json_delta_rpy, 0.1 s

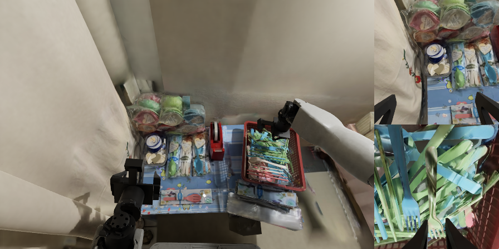R 618 -343 107, 1 0 -100, 97 -23 1, 19. L 353 218 329, 81 5 -58, -2 -99 -12, 88. Base. Camera 158 60 889, 56 2 -83, 1 -100 -2

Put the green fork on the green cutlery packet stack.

{"right": {"position": {"x": -1.6, "y": 4.3, "z": -3.5}, "rotation": {"roll": 0.2, "pitch": 0.1, "yaw": 0.4}}}
